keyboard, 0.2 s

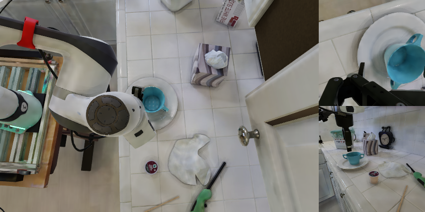R -71 690 149, 5 97 24, 21 -24 95, 91. Camera 824, 0 97 23, 100 0 0

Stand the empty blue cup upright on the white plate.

esc
